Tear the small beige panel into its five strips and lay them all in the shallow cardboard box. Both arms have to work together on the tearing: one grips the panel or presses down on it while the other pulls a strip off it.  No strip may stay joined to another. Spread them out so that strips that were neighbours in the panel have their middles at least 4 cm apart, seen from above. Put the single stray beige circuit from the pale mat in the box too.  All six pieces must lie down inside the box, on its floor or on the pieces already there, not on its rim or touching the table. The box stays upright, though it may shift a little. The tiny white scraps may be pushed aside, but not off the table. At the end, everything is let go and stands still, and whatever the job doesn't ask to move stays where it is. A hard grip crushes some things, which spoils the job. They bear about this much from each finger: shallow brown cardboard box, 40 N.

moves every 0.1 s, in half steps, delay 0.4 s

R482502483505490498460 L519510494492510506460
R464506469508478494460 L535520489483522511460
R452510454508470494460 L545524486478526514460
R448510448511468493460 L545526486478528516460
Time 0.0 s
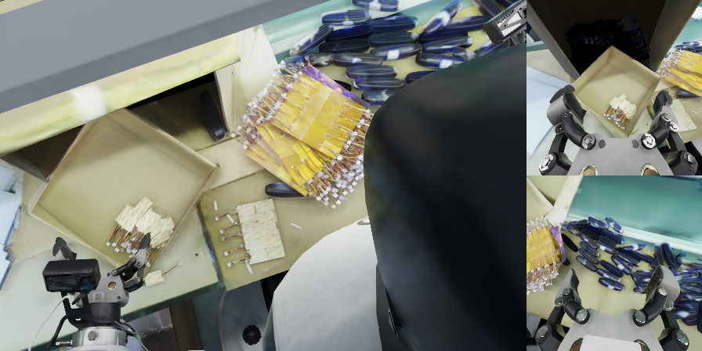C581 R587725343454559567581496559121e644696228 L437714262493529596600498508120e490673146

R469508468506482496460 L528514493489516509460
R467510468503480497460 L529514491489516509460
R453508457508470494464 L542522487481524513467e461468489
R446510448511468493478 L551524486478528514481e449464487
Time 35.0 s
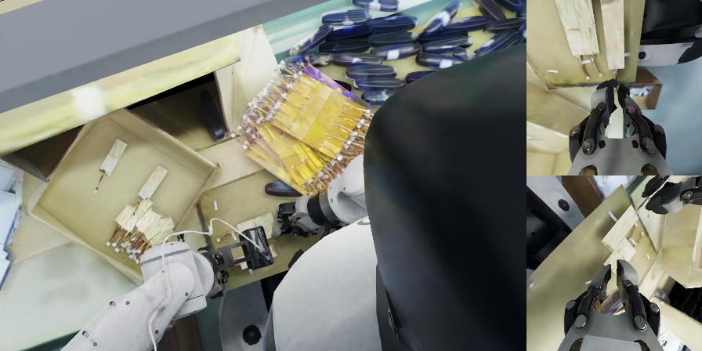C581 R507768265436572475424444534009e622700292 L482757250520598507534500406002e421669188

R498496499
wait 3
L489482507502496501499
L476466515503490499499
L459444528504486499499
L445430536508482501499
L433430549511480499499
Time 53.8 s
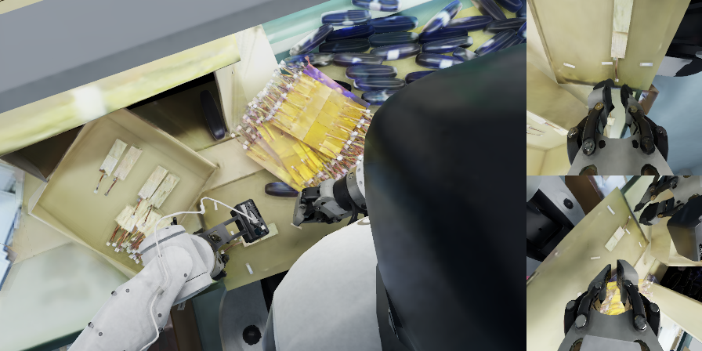C581 R516755270435572475425444534009e632690297 L481759259518598511551501414012e426679188

L504518501
L502512501500500500489
L500506500500500500489
L499502497
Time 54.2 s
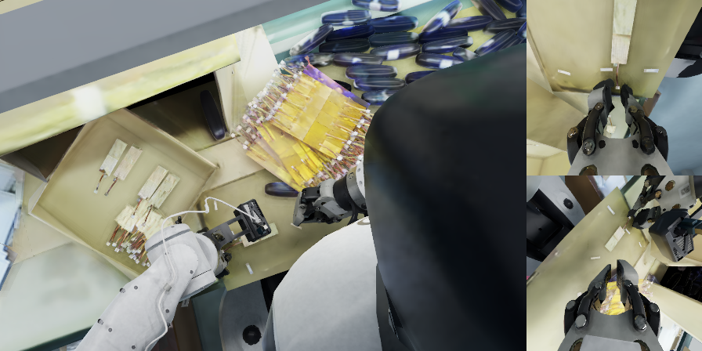C581 R516755270435572475425444534009e632690297 L482764260518598511550500413012e428682188

hold
L504484495
L509470492
L511456491
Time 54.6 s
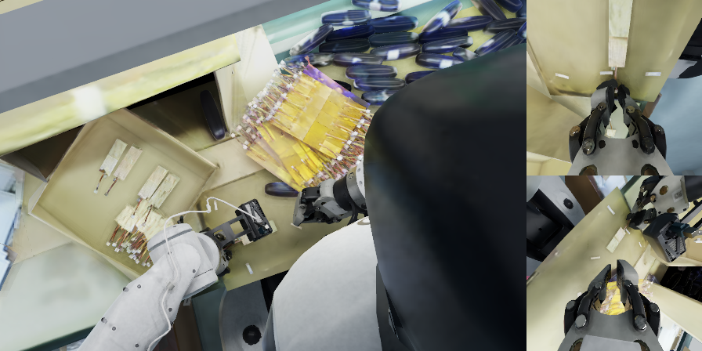C581 R516755270435572475425444534009e632690297 L482766260518598511550501413002e429683188

L512450489
L508470494
L503490499
hold
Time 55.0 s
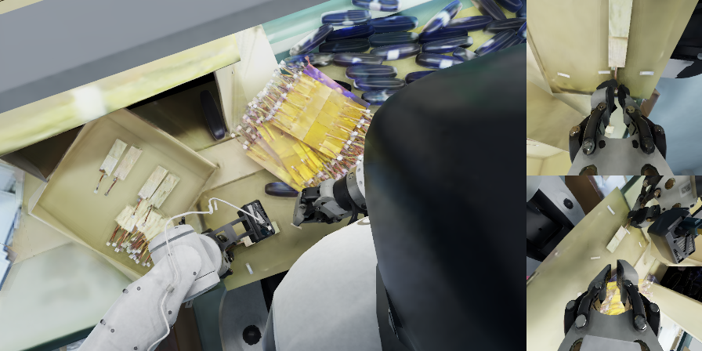C581 R516755270435572475425444534009e632690297 L483762259518598511550500413002e428682188

hold
hold
L485480506501494498499
L473462512503490499499
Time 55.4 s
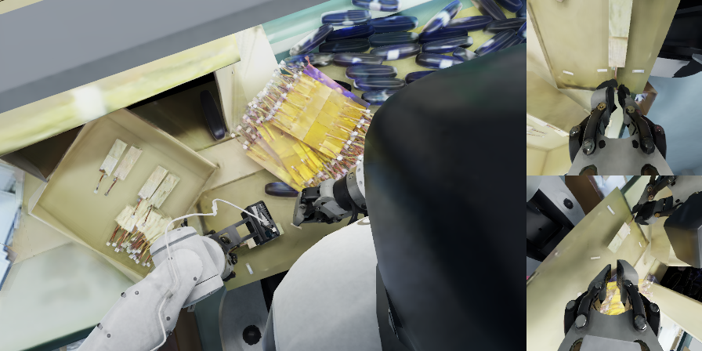C581 R516755270435572475425444534009e632690297 L485757258518598511550501413002e427679188

L452438524506486500499
L442422527509482499499
L435436531511484499499
L438456527506486500499
L437466525506484502499e480428502
L458480517504490501499
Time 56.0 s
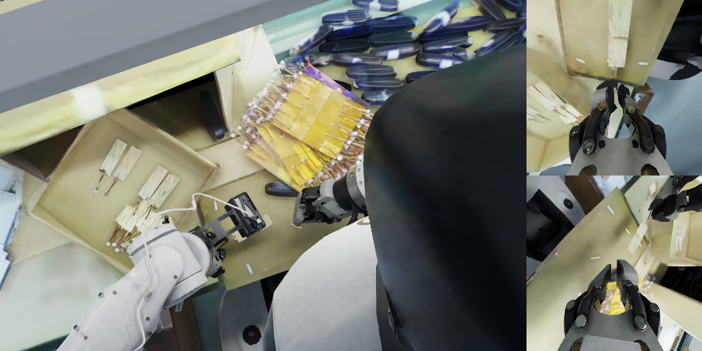C581 R516755270435572475425444534009e632690297 L478747261519597515558501418002e423671187

L455494514502492501499
L444498523505486498499
L425498529506482500499
L452500516504490501499
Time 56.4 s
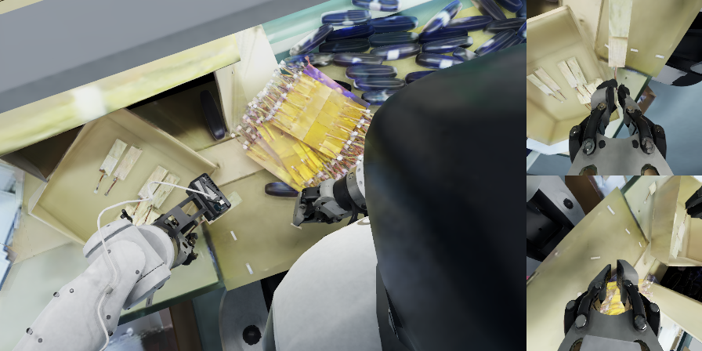C581 R516755270435572475425444534009e632690297 L467738266518596522566505425002e417654187

L452504516504490501499
L444504523504486499499
L425506527504484501499
L456502517504490499499
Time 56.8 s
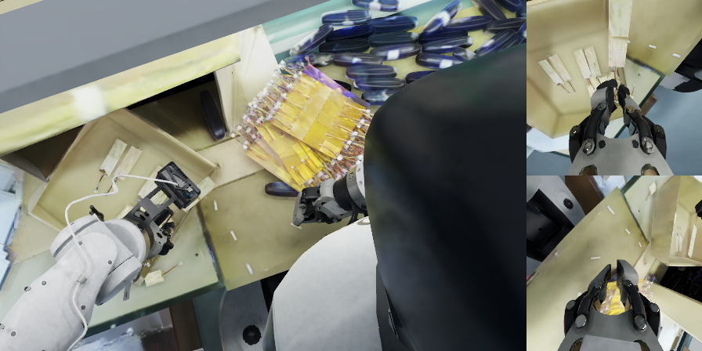C581 R516755270435572475425444534009e632690297 L456737271518595527573506432002e415645188

L458514517504490499499
L448528522504486499499
L440534528505482498499
L451544526505486498499
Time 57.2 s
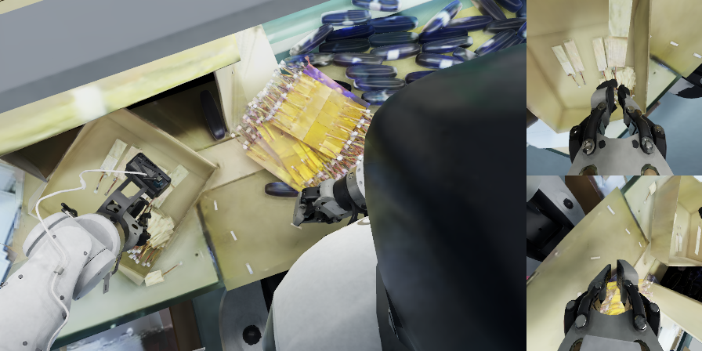C581 R516755270435572475425444534009e632690297 L446737275516594532579507439002e415643189

L463554523504488499499
L478552516503490497499
L488546511503492497499
L492540506
